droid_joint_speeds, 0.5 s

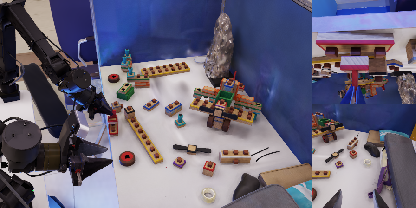R joints -48 27 32 -29 -41 -22, 231 -374 240, 94 -5 -33, -1 -99 11, 38. L joints -54 109 67 -8 -31 152, 326 -40 75, 68 -20 -70, 28 96 0, 5. Camera 161 -819 740, 31 71 -63, 92 -40 0

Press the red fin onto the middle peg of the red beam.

[0.00, 0.00, 0.00, 0.00, 0.00, 0.00, 0.57, 0.00, 0.02, -0.01, 0.03, 0.00, 0.00, 1.00]
